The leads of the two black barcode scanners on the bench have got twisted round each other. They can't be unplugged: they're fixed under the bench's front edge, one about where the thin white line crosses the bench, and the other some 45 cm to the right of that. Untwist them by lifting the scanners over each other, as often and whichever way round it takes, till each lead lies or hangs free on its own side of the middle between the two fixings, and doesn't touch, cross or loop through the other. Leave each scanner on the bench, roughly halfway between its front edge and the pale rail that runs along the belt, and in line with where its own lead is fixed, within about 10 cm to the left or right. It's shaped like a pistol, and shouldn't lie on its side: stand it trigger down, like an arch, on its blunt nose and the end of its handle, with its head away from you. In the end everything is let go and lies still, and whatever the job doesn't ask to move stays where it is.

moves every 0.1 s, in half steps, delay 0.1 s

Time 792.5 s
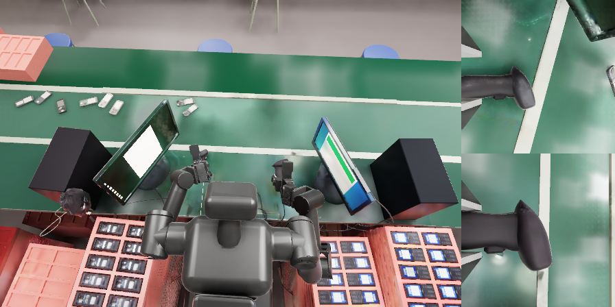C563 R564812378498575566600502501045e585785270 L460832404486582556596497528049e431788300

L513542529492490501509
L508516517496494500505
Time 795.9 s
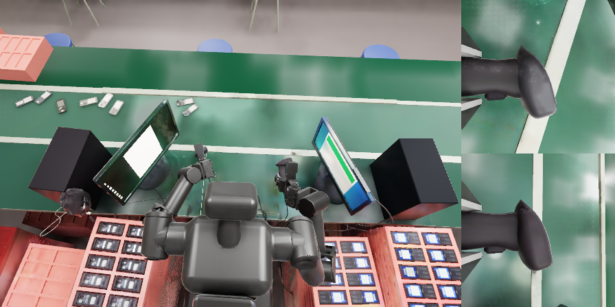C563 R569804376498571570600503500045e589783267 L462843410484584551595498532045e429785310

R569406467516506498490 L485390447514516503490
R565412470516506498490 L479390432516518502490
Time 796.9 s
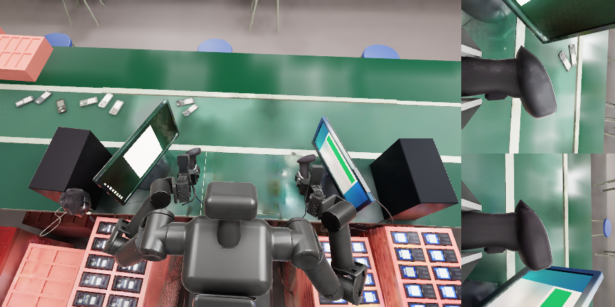C563 R586779368502560580600501496045e603770254 L455788379502565576600497500045e399775283

R498504496 L489454465506508503490
L494480482
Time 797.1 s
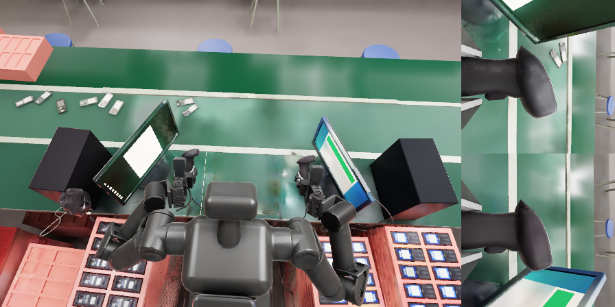C563 R586780368502561579600501497045e604769253 L454782374504562578600498496045e395771279

L496492496
hold
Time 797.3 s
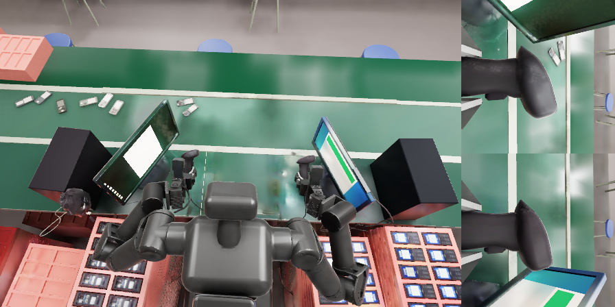C563 R586780368502561580600501496045e604769253 L453780373505562579600498495045e393770278

hold
hold
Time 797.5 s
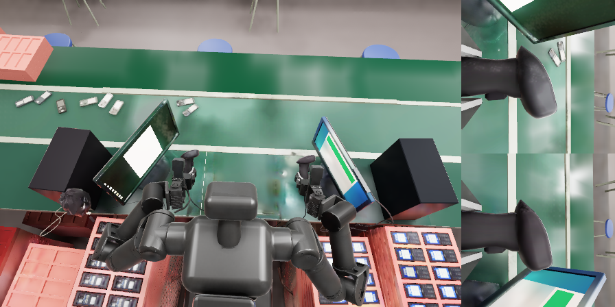C563 R586780368502561580600501496045e604769253 L453780373505562579600498495045e393770278

hold
hold
R482512504
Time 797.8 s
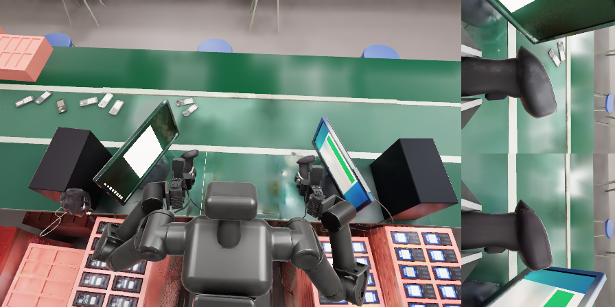C563 R586780368502561579600501496045e604769253 L453780373505562579600499495045e393770278

R464524505500500498490
R429542509498496496490
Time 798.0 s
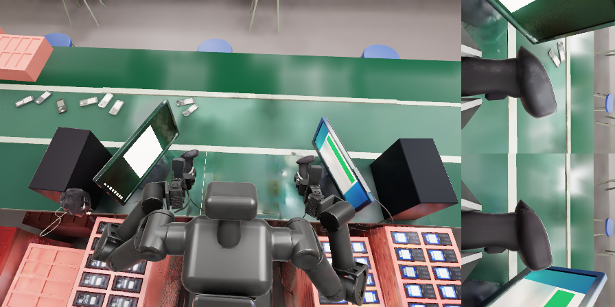C563 R585781368503561579600500496045e604769253 L453780373505562579600499495045e393770278

R407556511497496494490
R385564513495494494490
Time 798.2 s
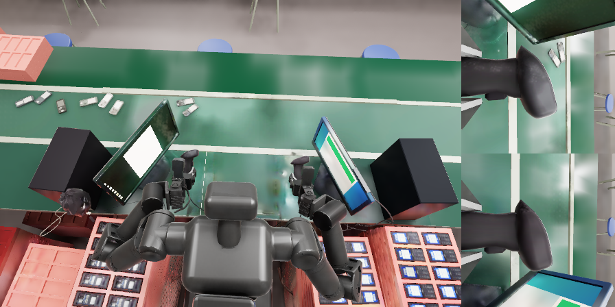C563 R578786369506561579600497496045e601772255 L453780373504562579600499495045e393770278

R377568512495492494490e464538540
R377568514497492494490e460538542
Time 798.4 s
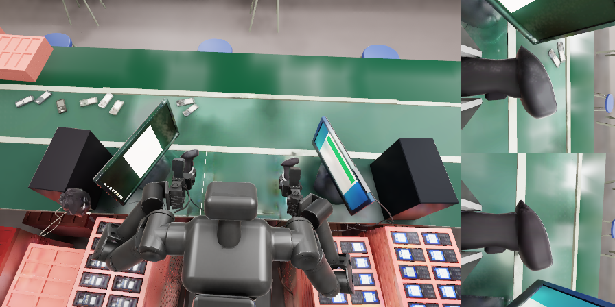C563 R568793371507562578600493496045e598776258 L453780373504562579600499495045e393770278

R377572512495492494490
R375572514493492495490
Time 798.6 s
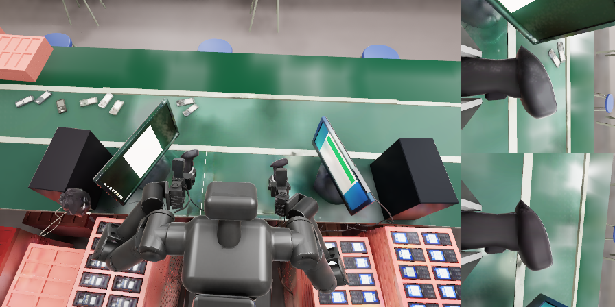C563 R557800372508563578599490498045e594780262 L453780373504562579600499495045e393770278

R379570517493494495490
R388576527489494495490
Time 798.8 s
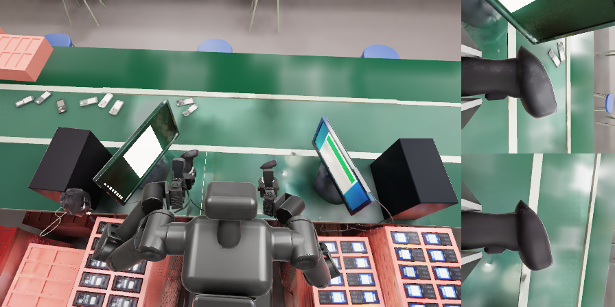C563 R546808373508564576599487500045e588783267 L453780373504562579600499495045e393770278

R395582534483492494490
R412586548477494490490
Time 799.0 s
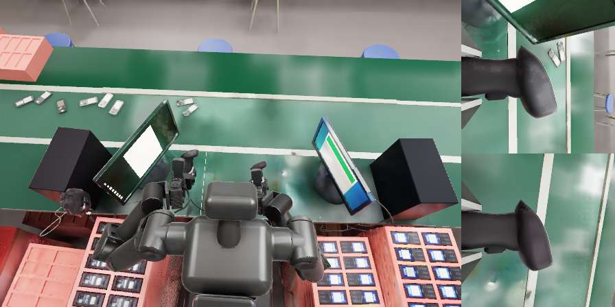C563 R535816376509568573599485502045e580787273 L453780373504562579600499495045e393770278

R423588559473494489490
R439582560473496491490
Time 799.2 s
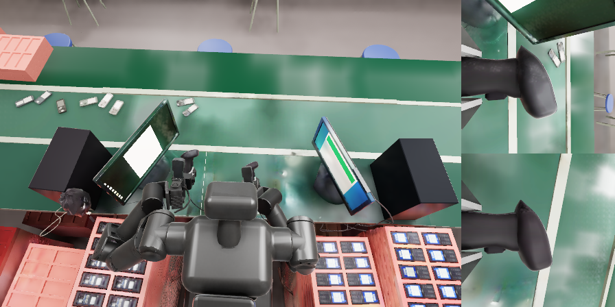C563 R527826380510574566598481506045e572789282 L453780373504562579600499495045e393770278

R449572555475496492490
R467566537485496495490e487488576
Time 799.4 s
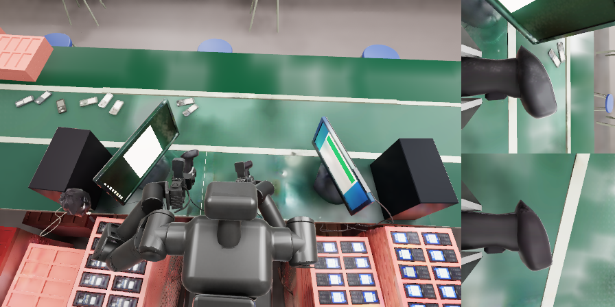C563 R522835385512580559597479509045e565789291 L453780373504562579600499495045e393770278

R482560522494498497490e517488551
R503556508497498494490
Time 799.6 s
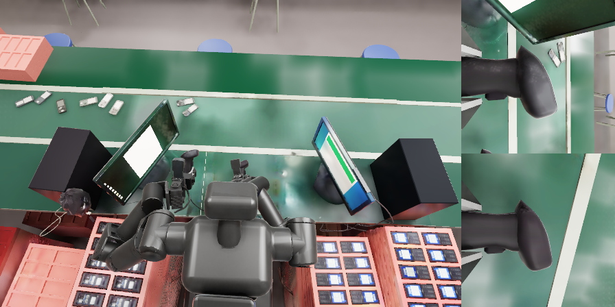C563 R519842388512583555597479511045e563788297 L453780373504562579600499495045e393770278

R498544502
R498536500
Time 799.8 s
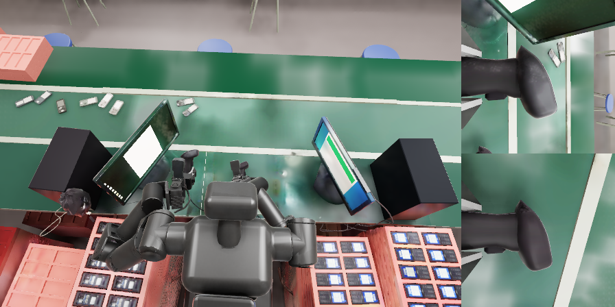C563 R519848389512583555597478511045e565788299 L453780373504562579600499495045e393770278

R500532500
R500524502e518494516
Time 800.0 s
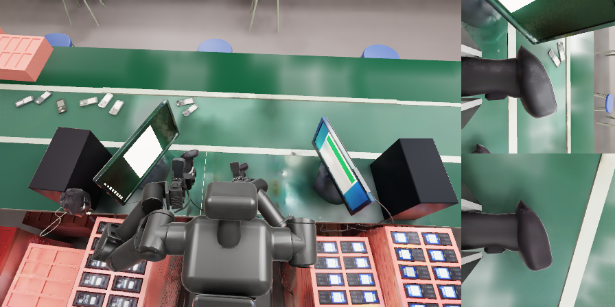C563 R519851389512583555597478512045e565788300 L453780373504562579600499495045e393770278

R500520502e520492520
R502508504502498498514
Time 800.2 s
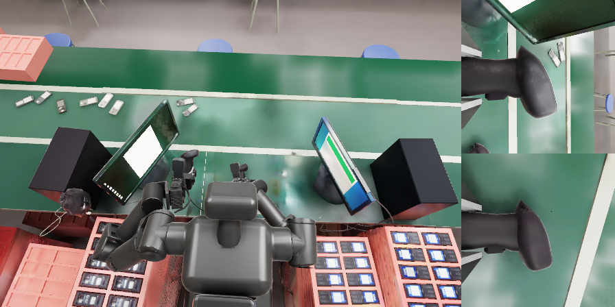C563 R519853389512583554597478511045e566787301 L453780373504562579600499495045e393770278

R498500502502500500513
R498500500500500500511
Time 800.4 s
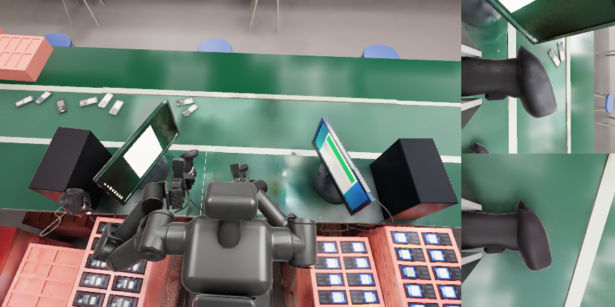C563 R519854389513583555597478511050e568787302 L453780373504562579600499495045e393770278

Re507496509
Re507496507
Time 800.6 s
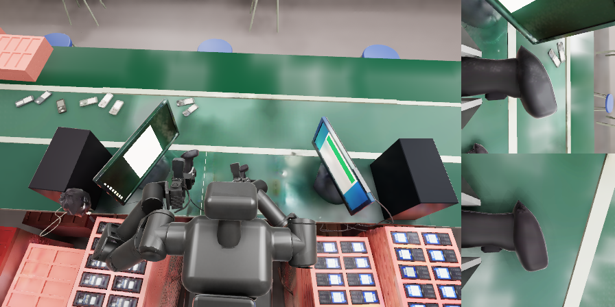C563 R519854389512583555597478511056e568787302 L453780373504562579600499495045e393770278

hold
hold
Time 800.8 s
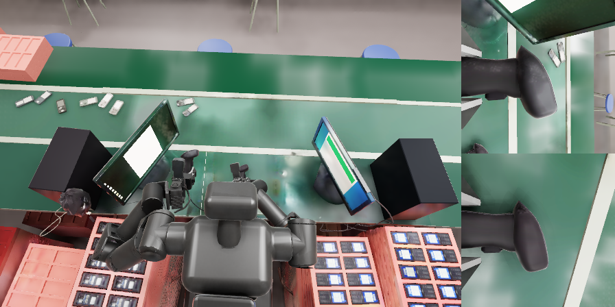C563 R519854389513582555597477511056e568787303 L453780373504562579600499495045e393770278

hold
hold
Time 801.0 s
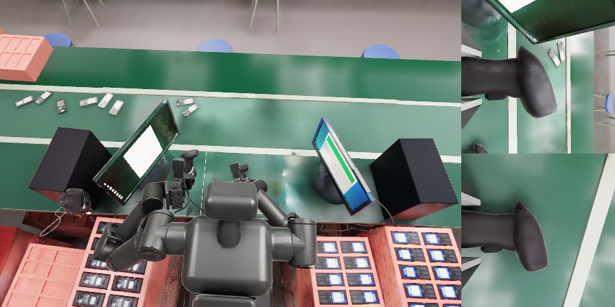C563 R519854389513583555597477512056e568787303 L453780373504562579600499495045e393770278

hold
hold
